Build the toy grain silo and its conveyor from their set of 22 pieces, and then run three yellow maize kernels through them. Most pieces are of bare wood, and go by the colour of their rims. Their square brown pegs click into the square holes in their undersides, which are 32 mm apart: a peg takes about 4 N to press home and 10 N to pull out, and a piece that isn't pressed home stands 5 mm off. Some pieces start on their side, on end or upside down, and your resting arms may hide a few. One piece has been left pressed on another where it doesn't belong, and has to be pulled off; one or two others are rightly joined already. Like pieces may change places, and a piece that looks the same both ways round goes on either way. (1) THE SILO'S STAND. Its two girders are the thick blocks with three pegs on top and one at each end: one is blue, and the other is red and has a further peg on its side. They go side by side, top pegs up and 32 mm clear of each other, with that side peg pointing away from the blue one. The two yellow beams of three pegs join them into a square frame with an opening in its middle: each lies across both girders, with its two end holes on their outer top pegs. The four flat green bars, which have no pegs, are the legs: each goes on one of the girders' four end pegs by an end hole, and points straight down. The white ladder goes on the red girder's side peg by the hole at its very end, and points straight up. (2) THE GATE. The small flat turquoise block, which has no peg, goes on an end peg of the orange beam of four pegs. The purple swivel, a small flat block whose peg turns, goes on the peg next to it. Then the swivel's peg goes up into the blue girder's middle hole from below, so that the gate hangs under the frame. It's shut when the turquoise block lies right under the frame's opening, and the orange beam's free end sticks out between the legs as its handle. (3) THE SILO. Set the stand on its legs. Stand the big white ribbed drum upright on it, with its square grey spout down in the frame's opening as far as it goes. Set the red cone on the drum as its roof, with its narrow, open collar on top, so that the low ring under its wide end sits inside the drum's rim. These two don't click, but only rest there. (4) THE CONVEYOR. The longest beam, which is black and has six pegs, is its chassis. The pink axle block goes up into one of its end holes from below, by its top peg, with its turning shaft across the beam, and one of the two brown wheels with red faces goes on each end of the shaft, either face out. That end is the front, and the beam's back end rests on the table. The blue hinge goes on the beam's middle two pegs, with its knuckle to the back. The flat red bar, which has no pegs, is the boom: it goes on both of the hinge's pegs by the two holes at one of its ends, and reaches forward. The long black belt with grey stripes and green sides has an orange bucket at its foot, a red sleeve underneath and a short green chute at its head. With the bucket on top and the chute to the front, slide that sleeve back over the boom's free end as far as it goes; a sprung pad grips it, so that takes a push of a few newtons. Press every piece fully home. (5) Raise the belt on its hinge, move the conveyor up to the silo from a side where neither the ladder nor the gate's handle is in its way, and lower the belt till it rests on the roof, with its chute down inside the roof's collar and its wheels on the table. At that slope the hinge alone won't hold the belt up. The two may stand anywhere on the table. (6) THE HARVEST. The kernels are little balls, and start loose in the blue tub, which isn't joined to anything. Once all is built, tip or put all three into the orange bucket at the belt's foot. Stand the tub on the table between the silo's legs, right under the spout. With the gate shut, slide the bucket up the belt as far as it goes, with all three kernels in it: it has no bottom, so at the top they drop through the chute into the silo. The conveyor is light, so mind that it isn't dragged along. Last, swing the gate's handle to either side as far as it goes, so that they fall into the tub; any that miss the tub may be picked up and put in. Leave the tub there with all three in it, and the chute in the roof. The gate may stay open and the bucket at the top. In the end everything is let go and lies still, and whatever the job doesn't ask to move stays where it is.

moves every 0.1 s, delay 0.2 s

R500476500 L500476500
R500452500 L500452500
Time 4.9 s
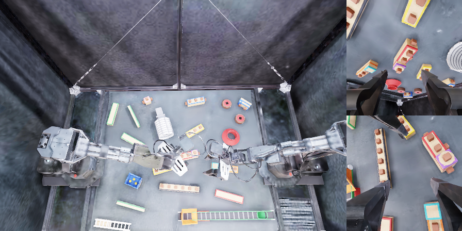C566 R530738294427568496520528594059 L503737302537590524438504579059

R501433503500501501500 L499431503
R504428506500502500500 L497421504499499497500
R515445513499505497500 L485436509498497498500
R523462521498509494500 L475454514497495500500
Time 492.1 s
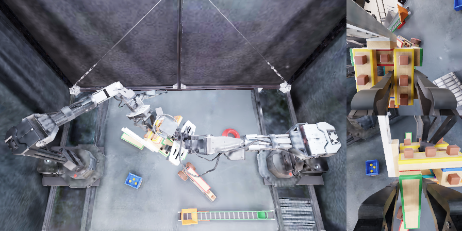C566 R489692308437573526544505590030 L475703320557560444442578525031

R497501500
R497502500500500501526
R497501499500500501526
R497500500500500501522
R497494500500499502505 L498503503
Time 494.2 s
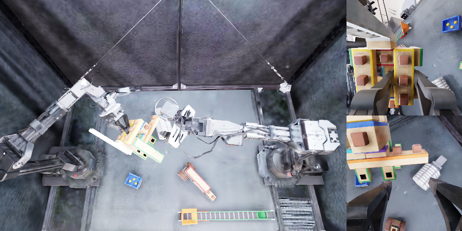C566 R488690323435570530545505589055 L453685313558560445444578526031

R475532501503499504500 L471486492
R483520499503499503500 L480491495
R482522498502499503500 L480490496
R479524500503499504500 L477487495
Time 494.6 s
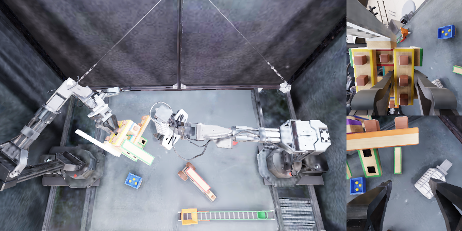C566 R482700325433567532546504589055 L444680311558560445443578525031

R475532499503499504500 L473482494
R482520497502498503500 L483487496
R482520497503498503500 L493494499
R479524498503499504500 L500499502
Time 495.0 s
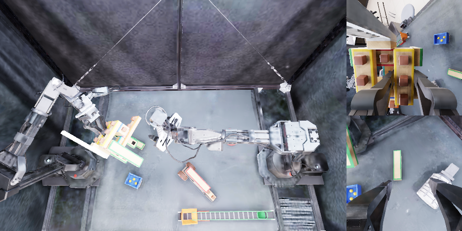C566 R475709327431564534547504588055 L436676308557560445442578525031

R475530498503498504500 L502500502
R482520495503497502500 L502500503
R481517496503498503500 L502501503
R476518496503498505500 L502501502
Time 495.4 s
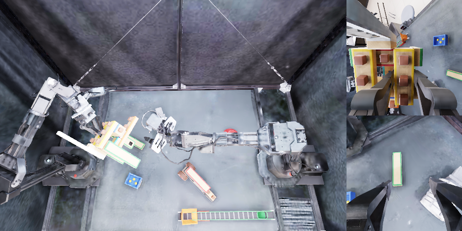C566 R470720328430562536548503588055 L435675307557560445442578525031

R472524496503498506500 L501501502
R479513494503497504500
R478512494503497504500
R475515495503498505500
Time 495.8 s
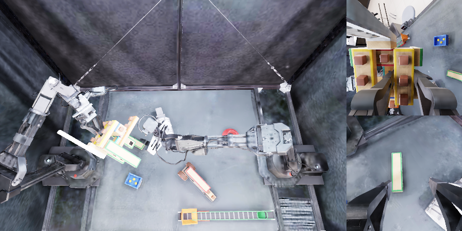C566 R464730330429559538549502587055 L435675308557560444442578524031

R472523495503498506500
R479512494503497504500
R478512494503497504500
R475514495503498505500
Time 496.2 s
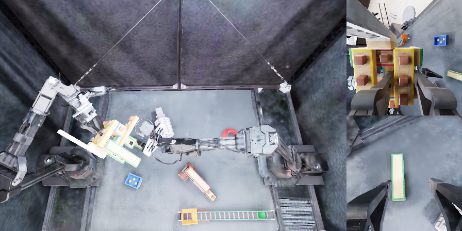C566 R458740331428556540550502587055 L435675308557559444442578524031

R474519495503498505500
R478511494503498505500
R480506494503498504500
R481502495503498504500
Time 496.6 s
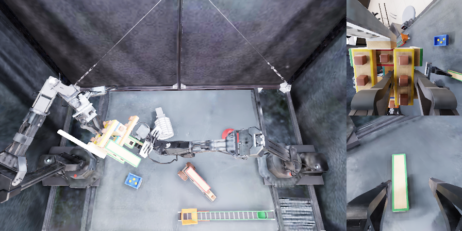C566 R452749332426553542550502587055 L435675308557559444442578524031

R482502493502498504500
R484498494501498503500
R486497494501498503500
R487494495501498503500
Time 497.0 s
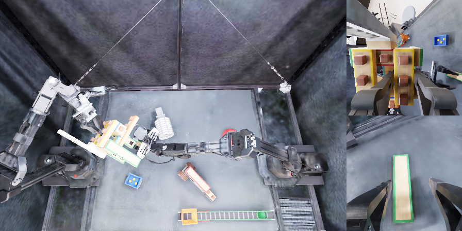C566 R448754333425551543550501587055 L435675308557559444442578524031

R488494495501498503500
R488493494501498503500
R488493496501498503500
R489492496501498503500
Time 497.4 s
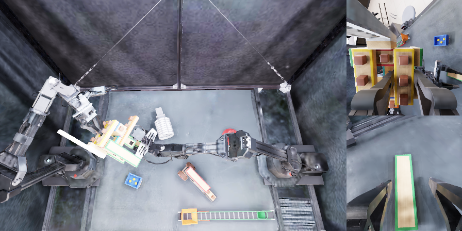C566 R445757333425551542550501587055 L435675308557559444442578524031

R491490495501499503500
R493488494501498502500
R494487495501498502500
R494487495501499503500
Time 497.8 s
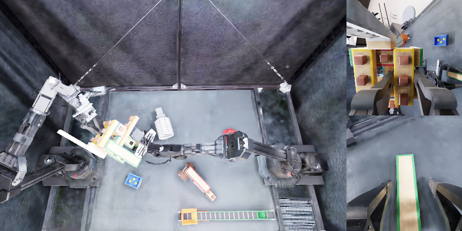C566 R443759333424550542549501587055 L435675308557559444442578524031

R494487496501499503500
R494486494501498502500
R495488494
R496490495
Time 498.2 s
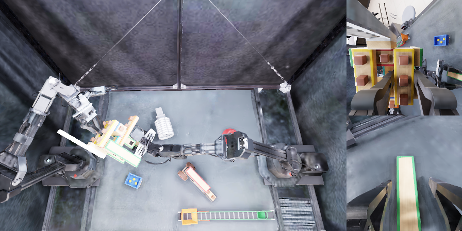C566 R443758333424549542549501587055 L435675308557559444442578524031

R497492496
R498493497
R499494500
R499494501
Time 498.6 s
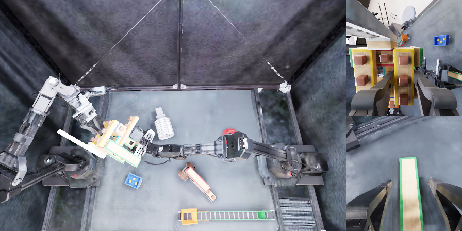C566 R442758332424549542548501588055 L435675308557559444442578524031

R499493501
R499495500
R500497500
hold
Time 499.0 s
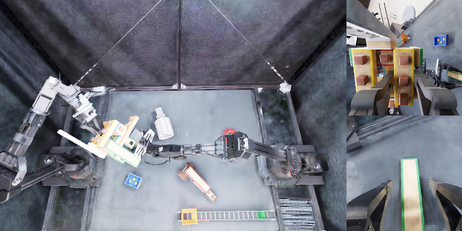C566 R442757332423549541548501588055 L435675308557559444442578524031

hold
R501501501
hold
R492504505500501501500
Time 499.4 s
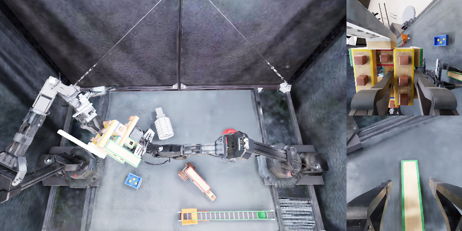C566 R442756332423548541548501588055 L435675308557559444442578524031

R485509510
R487515510
R490522512
R491523513
R493523514499502498500
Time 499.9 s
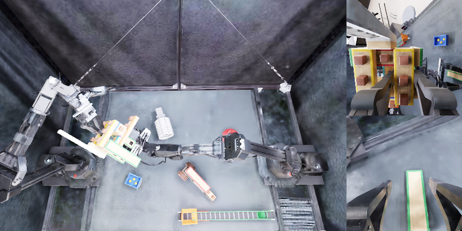C566 R437754332421546541547502588055 L435675308557559444442578524031

R496521511499502498500
R497520509
R497519509
R497519509
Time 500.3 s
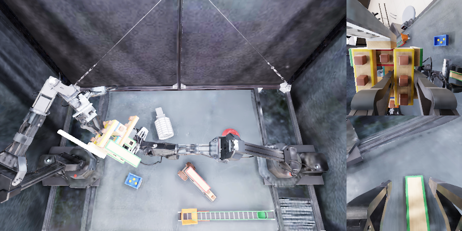C566 R433756334422546542548502588055 L435675308557559444442578524031

R497519510
R499518509
R502517508
R504519505
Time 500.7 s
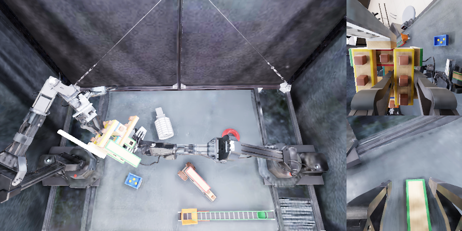C566 R431758336422546542548502588055 L435675308557559444442578524031

R504517505
R504516505
R505518505499501497500
R505519505499501497500
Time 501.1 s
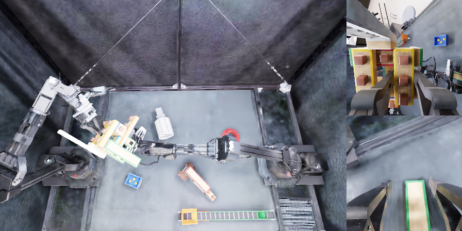C566 R431758336422546542548502588055 L435675308557559444442578524031

R505518505499501497500
R504516505
R503510504
R502507501
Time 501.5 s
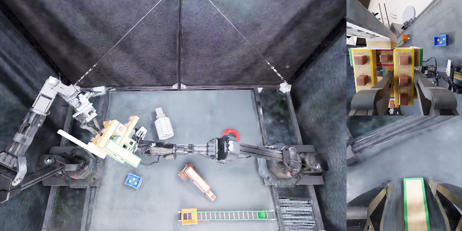C566 R431760337422547542549502587055 L435675308557559444442578524031

hold
hold
hold
R500500500501500500460
R500501499500500500460
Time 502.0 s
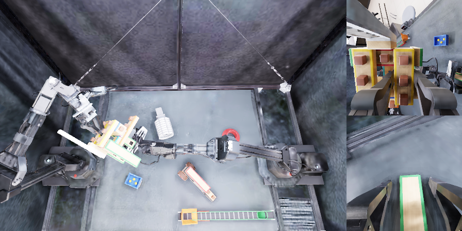C566 R432762337423548542549502587055 L435675308557559444442578524031

R499500499500500500460
R500500499500500500470
R499500498500500500470
R499500498500500500470
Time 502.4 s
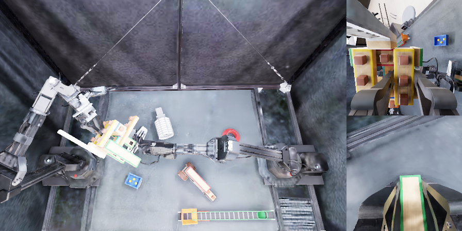C566 R432762338423548543549501587031 L435675308557559444442578524031

hold
hold
hold
hold
R504486499
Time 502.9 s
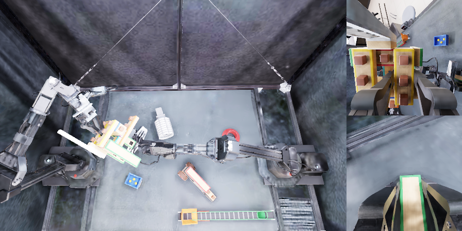C566 R432762338423548543549501587031 L435675308557559444442578524031

R507471498 L500500500
R507466498
R514458496
R523455494501501504490
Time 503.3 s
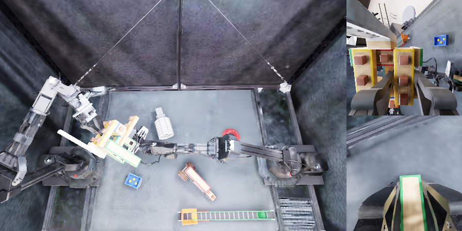C566 R434761338425550543549500587030 L435675308557559444442578524031

R527454492502501504490
R529456491503499503490
R531458489503499503490
R531459489502499503490
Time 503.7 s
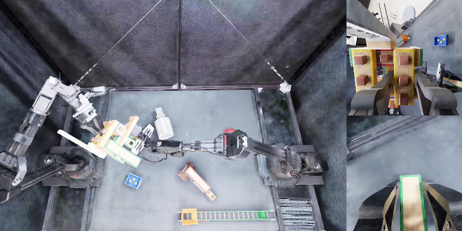C566 R441753337425549545552501585030 L435675308557559444442578524031

R531459490502500502490
R532462489
R532463489502500503490
R533464490502500503490 L508510505499501497490
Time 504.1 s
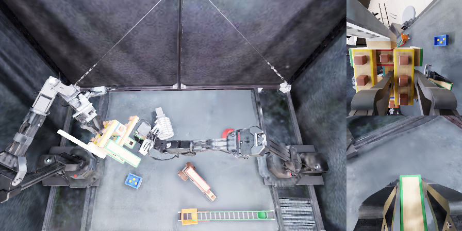C566 R453742335425548546552500585030 L435675308557559444442578524031

R534465491 L517520510498503494490
R533466490501501502490 L521526513496504493490
R534468491 L522528513495504493490
R535469490501501502490 L523528513495504492490
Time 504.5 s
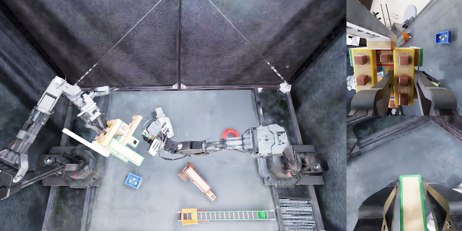C566 R465733332425546547553500585030 L438679311559556442446581524031

R534471491 L522528513495504492490
R534470490501501502490 L522528512495504492490
R535471491 L522527512495504492490
R534474490501501501490 L522526511495504492490
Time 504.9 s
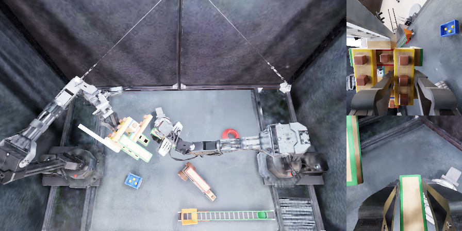C566 R476723330425545548554500584030 L446689317561548436456587523031

R535474491 L522526511495504492490
R535475491502501500490 L521527511495504492490
R535476491 L521526511495505492490
R535477491 L521526511495505492490
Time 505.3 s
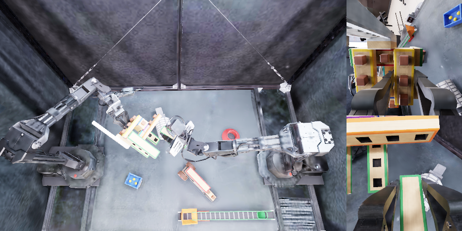C566 R487714328425543550556500583030 L453700322562538431465592520031

R535478491501501500490 L522525512496505491490
R534479492 L522522513497504491490
R534480491501501500490 L522522514497504491490
R535480491 L523522514497505491490
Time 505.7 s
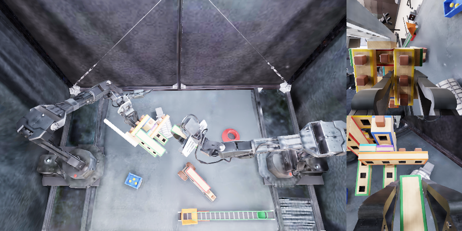C566 R499704326425542552557500582030 L461711327561528426474595515031

R534482492501501500490 L523521514497505491490
R509491503501502500490 L522521513497505490490
R485501513502503500490 L522521514497505489490
R472505519503504500490 L521519513497505490490
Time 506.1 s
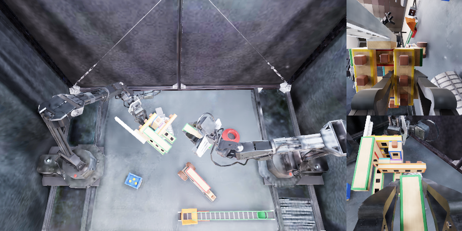C566 R510695324425540553558500582030 L468721332560519422484598512031

R467505524503505501490 L513508508499504493490
R465504525503505502490 L506498502500503496490
R466504524503504501490 L502491499501502497490
R469504522503504501490 L500490499502502497490
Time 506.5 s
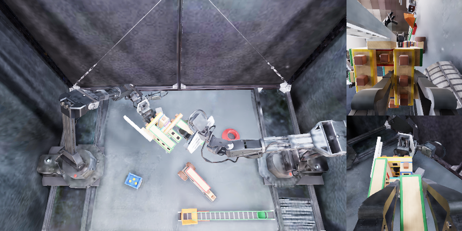C566 R502696329427538557561499579030 L474730336558512419491599508031

R473505519502503501490 L500490499502501497490
R477504517502503502490 L500490499501501497490
R482504516502503501490 L500492499502501498490
R485504513 L500493499
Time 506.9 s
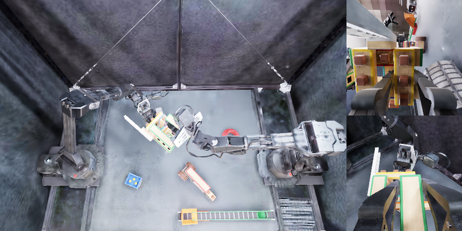C566 R492697336429535561565498576030 L474730336558511419492599508031

R490506508 L500494500
R495508506 L499496500
R497509505 L499498500
R497510504
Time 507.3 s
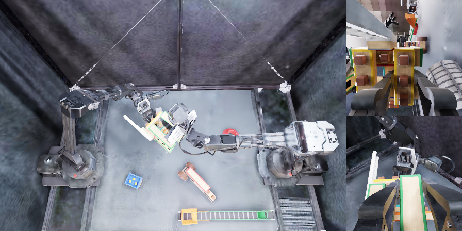C566 R487698338430534563566497575030 L475728336557511419494599509031

R498512505
R499514505
R500512504
R501510505
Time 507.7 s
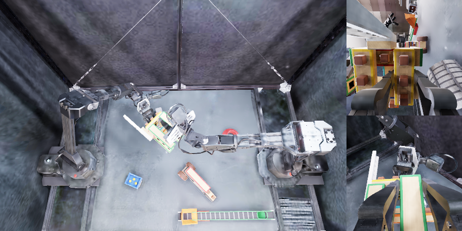C566 R486700339429533563566498575030 L474728336557511419494599510031

R501507504
R501508503
R501508503
R501507502
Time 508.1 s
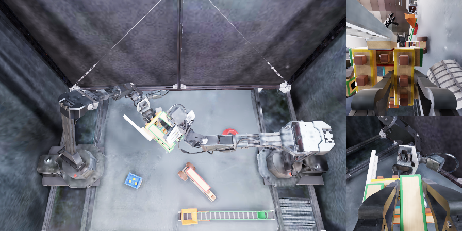C566 R486701339429533563566498575030 L474728336557511419494599510031

R501506502
R501503501
hold
hold
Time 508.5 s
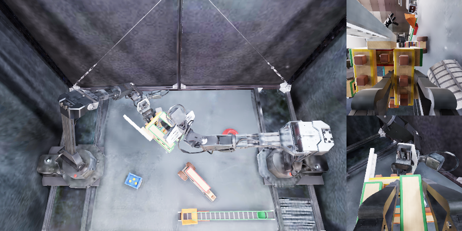C566 R486702340430534563566497575030 L474728336557512419494599510031

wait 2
R500501501
R499500501
R500502501
R499501501
R499503500
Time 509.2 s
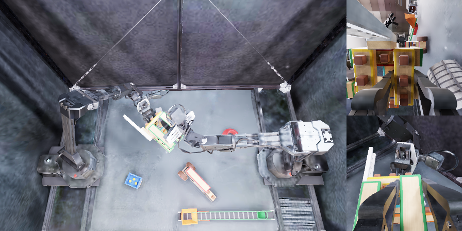C566 R486703340430534563566497575030 L474728336557512419494599510031

R499502500
R500503500
R500503500
R500503501
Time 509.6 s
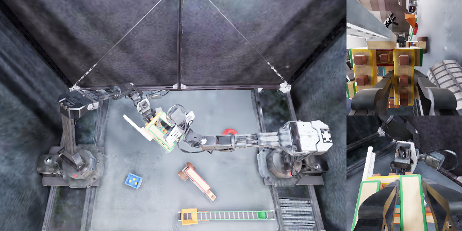C566 R486704340430534563566497575030 L474728336557512419494599510031

R499503500
hold
hold
hold
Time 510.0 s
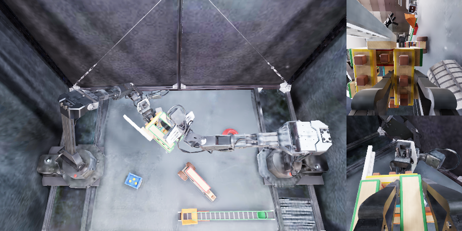C566 R486705340430534563566497575030 L474728336557512419494599510031

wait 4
R499501501
R499502501
R498500502
R498498503
R498496502
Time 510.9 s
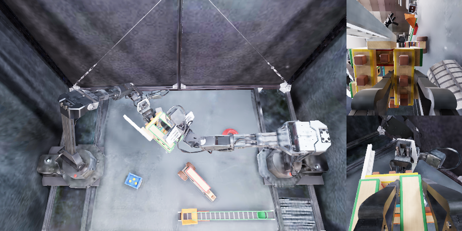C566 R485706340430534563566497575030 L474728336557512419494599510031

R498497502
R498496503
R499496503
R499496502
R499497501
R499496501
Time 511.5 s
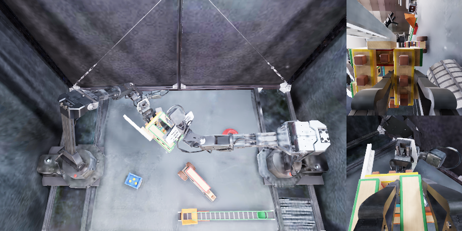C566 R485706341430535563566497575030 L474728336557512419494599510031

R500497501
R500498501
hold
R500498501
R500498501
hold
hold
hold
R500498501
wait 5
R501503500
R503505500499500499490
R504507499
R504510500
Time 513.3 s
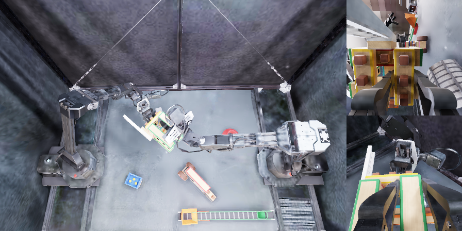C566 R485705341430534563566497575030 L474728336557511419494599510031

R504513499
R504515501
R504516501
R503518501
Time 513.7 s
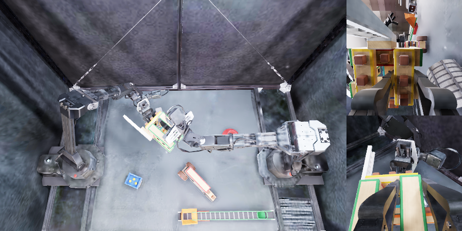C566 R485706341430534563566497575030 L474728336557512419494599510031

R503520501498501497490
R504522502498501497490
R504524501498501497490
R504527503498501497490 L501498499
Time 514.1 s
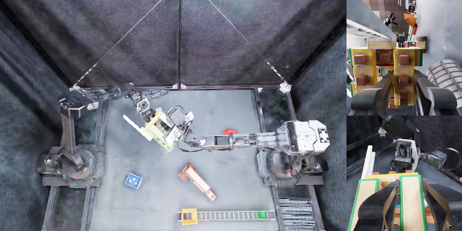C566 R485706341429533563566498575030 L474728336557512419493599510031

R504527502498501496490 L501498499
R505528503498501496490 L501497499
R500500500500500500490 L502497500
R500500500 L502496499
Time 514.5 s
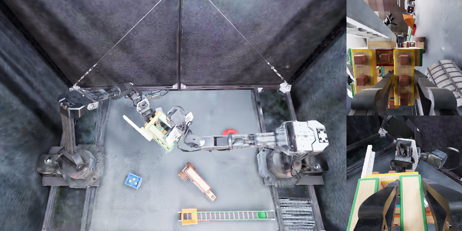C566 R484708341429532563566498575030 L474729337557513419493599511031

R500503501 L503496499
R500503499 L503497499
R501504500 L503497499
R503506499498500498490 L503497499
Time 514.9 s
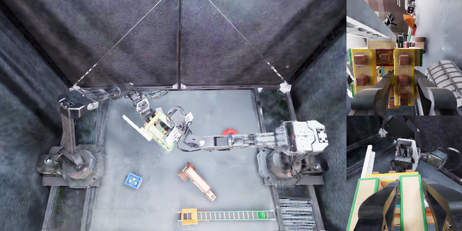C566 R484707341429531563565498576030 L474729336557513419493599511031

R504508498498499495490 L503497499
R505509497497499495490 L502497500
R505511498497499496490 L502497500
R505514500497500497490 L501497501
R504517500498500498490
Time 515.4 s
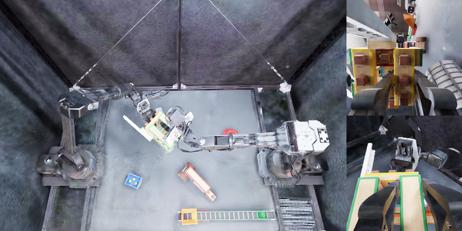C566 R485707341429534562564496576030 L474728336557513419493599510031

R504519501
R504523500498500497490 L500498501
R505525500498501497490
R505528500498501496490
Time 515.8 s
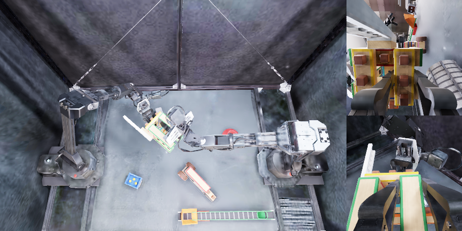C566 R485707341428533561564496577030 L474728336557512419493599510031

R505530500498501496490
R505532500497501495490
R505533501497501495490
R506535501497501495490 L501498500
